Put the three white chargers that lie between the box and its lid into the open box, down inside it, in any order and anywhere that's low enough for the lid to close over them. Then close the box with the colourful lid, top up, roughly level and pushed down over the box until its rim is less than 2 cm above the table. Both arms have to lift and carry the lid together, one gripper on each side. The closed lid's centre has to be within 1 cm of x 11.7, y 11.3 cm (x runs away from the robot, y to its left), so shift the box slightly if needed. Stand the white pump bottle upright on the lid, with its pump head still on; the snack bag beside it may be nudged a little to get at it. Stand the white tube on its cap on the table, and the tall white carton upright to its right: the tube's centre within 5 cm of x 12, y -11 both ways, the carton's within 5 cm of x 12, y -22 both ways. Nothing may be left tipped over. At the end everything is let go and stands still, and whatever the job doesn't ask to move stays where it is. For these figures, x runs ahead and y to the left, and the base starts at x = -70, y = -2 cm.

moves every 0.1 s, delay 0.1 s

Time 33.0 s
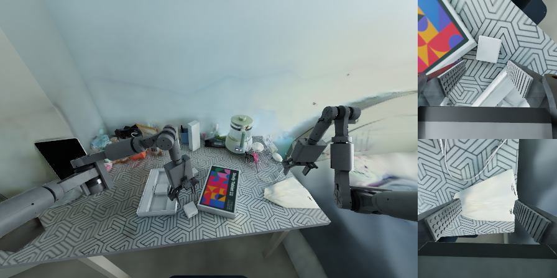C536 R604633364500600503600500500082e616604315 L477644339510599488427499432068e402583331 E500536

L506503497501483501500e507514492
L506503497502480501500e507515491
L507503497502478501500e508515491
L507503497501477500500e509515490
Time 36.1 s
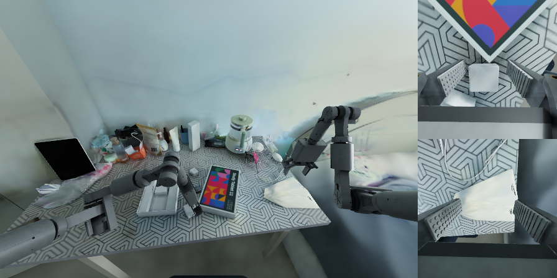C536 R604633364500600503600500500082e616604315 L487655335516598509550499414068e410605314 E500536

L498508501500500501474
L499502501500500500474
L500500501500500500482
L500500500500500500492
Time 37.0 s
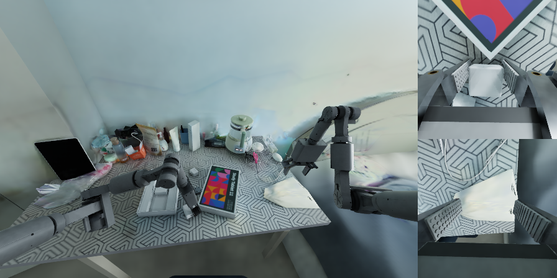C536 R604633364500600503600500500082e616604315 L486654335515599508550500414051e409602316 E500536

L502467502
L502481501e502486512
L501495501e498491508
L499499502
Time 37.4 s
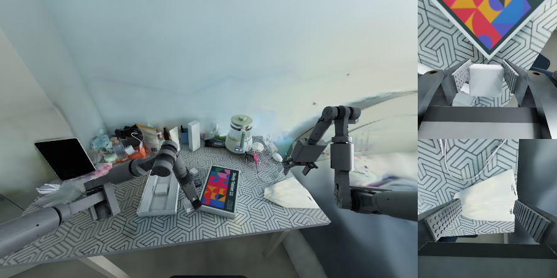C536 R604633364500600503600500500082e616604315 L487644335516598508550499414051e411597321 E500536

hold
hold
hold
L496501501500501500490e496500501
L485502505500505500490e483499502
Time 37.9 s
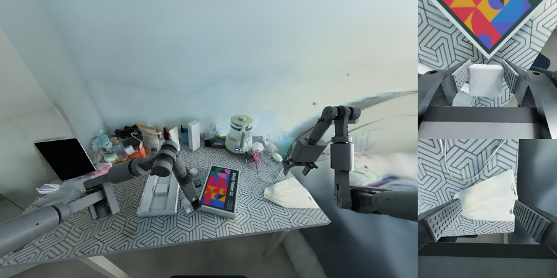C536 R604633364500600503600500500082e616604315 L486644336515598508550500413051e409596322 E500536

L470504509499510500490e468498502
L457504511499514501490e456497501
L449504511500515501490e448495499
L447502509500516500490e444492496
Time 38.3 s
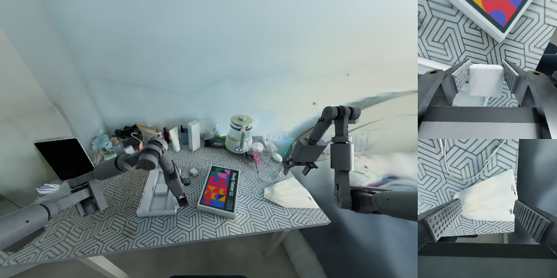C536 R604633364500600503600500500082e616604315 L473645339516599505533499406051e396595322 E500536

L447500506500516500490e445490493
L452499504501514500490e451490491
L463499502501510500490e462491492
L477499501500506500490e477494494
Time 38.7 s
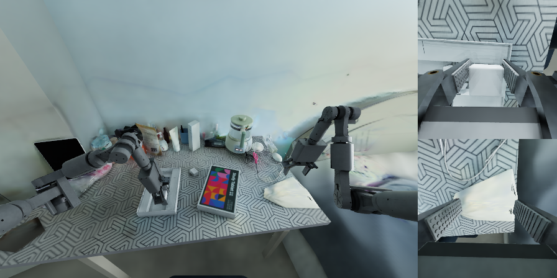C536 R604633364500600503600500500082e616604315 L452645341517598502511500401051e375591320 E500536

L491500500e491498497
hold
hold
hold
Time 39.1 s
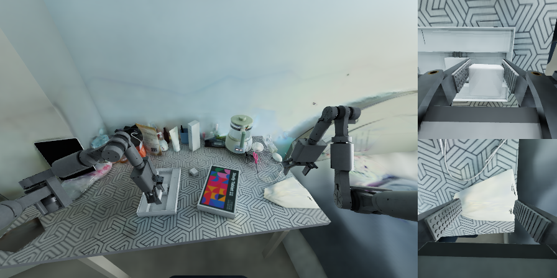C536 R604633364500600503600500500082e616604315 L447644342517599502508500400051e370590318 E500536

hold
L500505500
L500510499
L499512499
L499512499
L500513499
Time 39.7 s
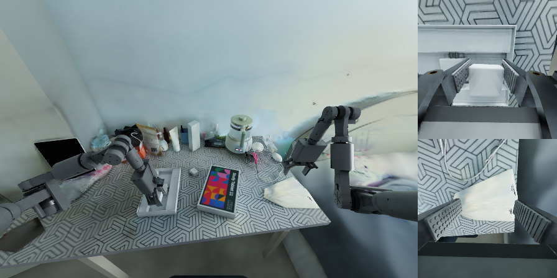C536 R604633364500600503600500500082e616604315 L448648341518598501507500400051e369591317 E500536

L500513499
L500512499
L499512500
L499512500
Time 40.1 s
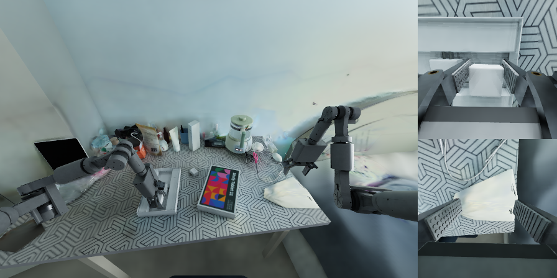C536 R604633364500600503600500500082e616604315 L448653341518598501507500400051e369594315 E500536

L500512499e501510492
L500507499500500500514e502508494
L501502499500500500507
L500500500500500500505
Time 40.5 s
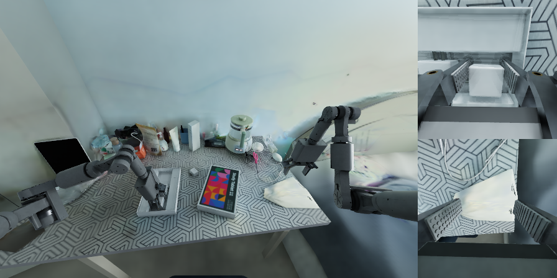C536 R604633364500600503600500500082e616604315 L448657341518598501507500400055e369596313 E500536

hold
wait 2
L500488500
L500474500
L501469501
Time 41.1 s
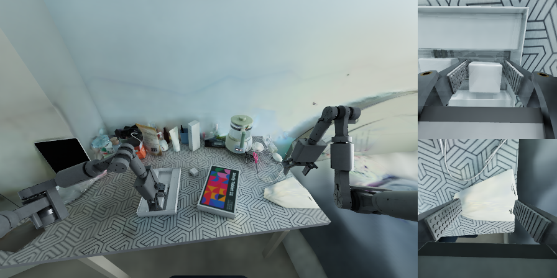C536 R604633364500600503600500500082e616604315 L448654340517599501507499400058e370595314 E500536

L501469502
L501482502
L501496502
hold
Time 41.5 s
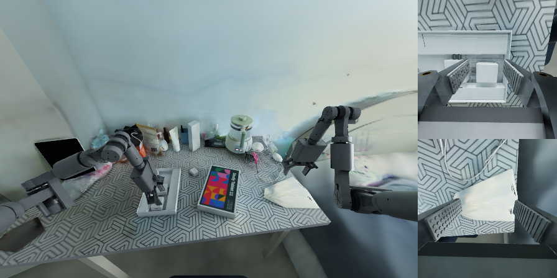C536 R604633364500600503600500500082e616604315 L449644341518598501507500400058e371591318 E500536

hold
L503500504500499500500e502500501
L512501514500495498500e508499505
L523503527500489497500e516498509
L530503538500485497500e525495513
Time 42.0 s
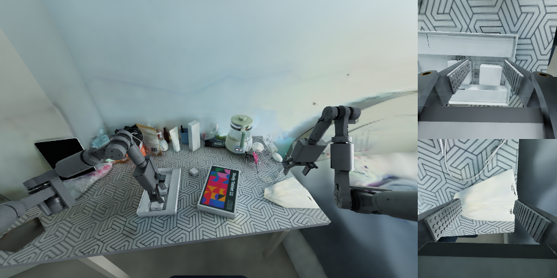C536 R604633364500600503600500500082e616604315 L451644345519598502513500401058e373591320 E500536

L536502546501483496500e530493516
L538502551501481496500e534491516
L537502553501481496500e536490516
L535500553502482496500e537488515
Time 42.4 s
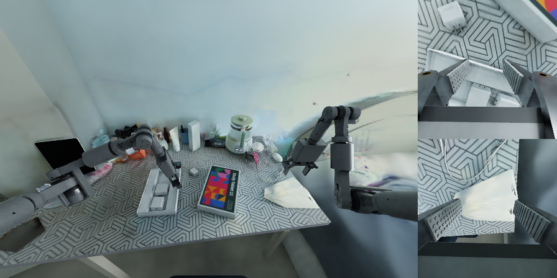C536 R604633364500600503600500500082e616604315 L466646366523597509540499408058e386588326 E500536

L529498547502483497500e533488512
L524497541502486498500e530489510
L518498530502490499500e523491507
L510499517502494499500e512495503
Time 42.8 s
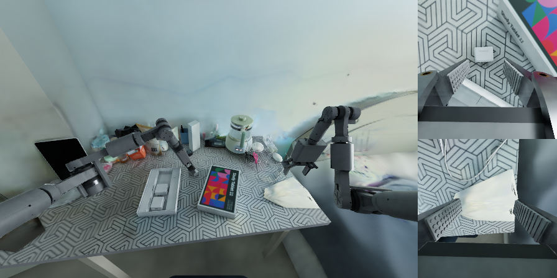C536 R604633364500600503600500500082e616604315 L478645385524595517561499420058e399583330 E500536

L503499506e504499501
hold
hold
hold
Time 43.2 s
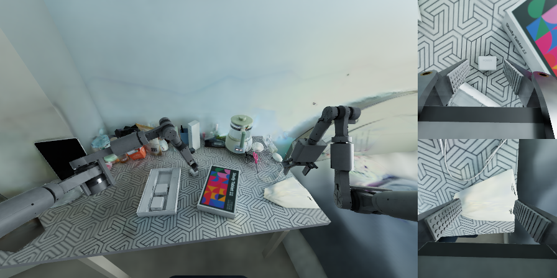C536 R604633364500600503600500500082e616604315 L480645388524595520563500422058e402582331 E500536

hold
L501505500496500505500
L502510501492499510500
L503510502494499507500
L504509501497500504500
L502510499
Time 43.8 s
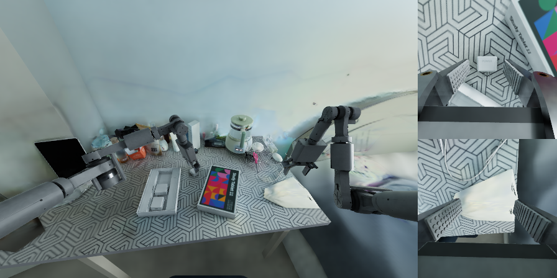C536 R604633364500600503600500500082e616604315 L480649389515598512564500423058e412578333 E500536

L500512499
L500512500
L500512500
L500512500
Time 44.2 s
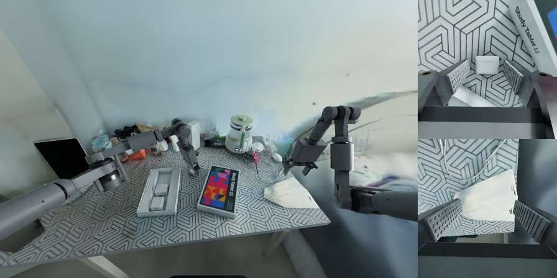C536 R604633364500600503600500500082e616604315 L480653389514598511564500423058e414579332 E500536

L500512499
L500507499500500500474
L500502500500501500474
L500500500500501500483
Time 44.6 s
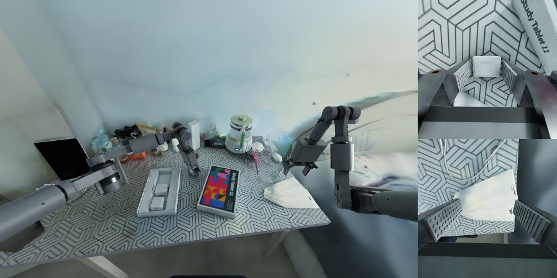C536 R604633364500600503600500500082e616604315 L480657389514598511564500423045e415580332 E500536

L500500500500500500492
L500500500500500500492
L500500500500500500492
L500486500
L500472500
L500468502
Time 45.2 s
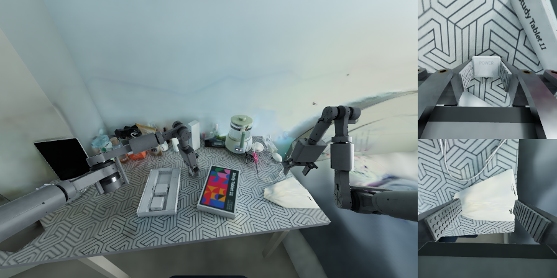C536 R604633364500600503600500500082e616604315 L480654388513599510563500423041e415579332 E500536

L501467501
L501481501
L501495502
hold
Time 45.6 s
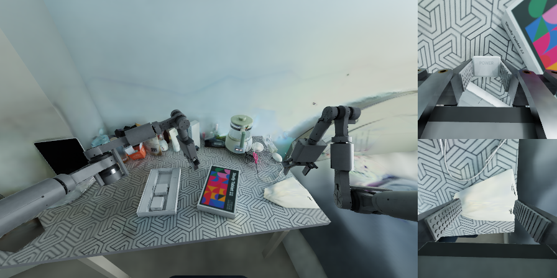C536 R604633364500600503600500500082e616604315 L481643389514598511563500422041e414574334 E500536

hold
L497501500500501500490e496501500
L488501499500505500490e487502501
L477501498499510500490e476503501
L467502497499513499490e467504500
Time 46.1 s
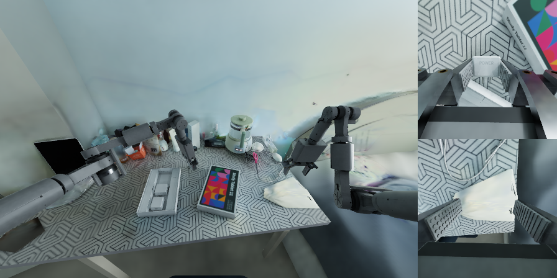C536 R604633364500600503600500500082e616604315 L477643388514598510559500419041e410575334 E500536

L459502496500516499490e459505498
L453502493500518500490e455503496
L452502491500519500490e455502494
L452501489500519500490e456501492
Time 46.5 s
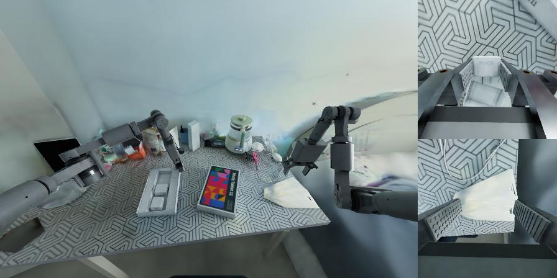C536 R604633364500600503600500500082e616604315 L460644386517598506535499406040e393576333 E500536

L455501487500517500490e458500490
L462501488501514501490e465499490
L470500490501511501490e473498492
L482500493500507500490e483499495
